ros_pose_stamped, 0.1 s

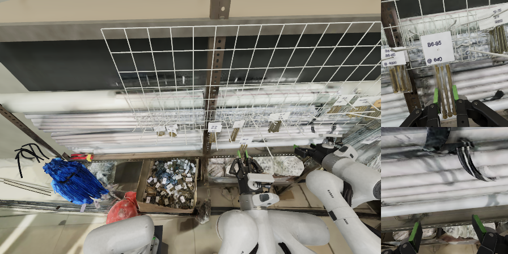R 348 -548 696, 84 -1 -54, 0 -100 3, 88. L 255 -172 803, 99 -5 12, -5 -100 0, 25. Camera -75 59 1370, 66 -2 -75, -4 -100 -1
right_pose: {position: {x: 0.3479, y: -0.5477, z: 0.6956}, orientation: {x: 0.877, y: 0.009, z: 0.480, w: 0.011}}
right_gripper: {position: 0.0876}
left_pose: {position: {x: 0.2551, y: -0.1718, z: 0.8029}, orientation: {x: 0.663, y: -0.016, z: 0.749, w: 0.017}}
left_gripper: {position: 0.0251}

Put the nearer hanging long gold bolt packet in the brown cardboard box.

left_pose: {position: {x: 0.2481, y: -0.1718, z: 0.8048}, orientation: {x: 0.663, y: -0.017, z: 0.748, w: 0.016}}
left_gripper: {position: 0.0000}
